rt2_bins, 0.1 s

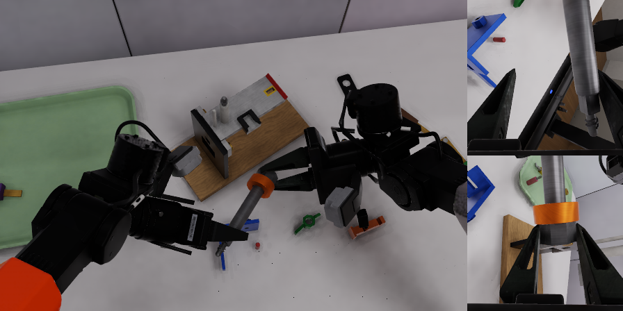R 328 -44 142, -2 98 -19, 49 18 85, 31. L 245 34 140, -12 -81 -58, -40 -49 77, 68. Camera 71 47 912, 36 -5 -93, -14 -99 0

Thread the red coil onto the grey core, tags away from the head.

0 131 122 130 128 129 123 255 128 125 127 129 120 126 69
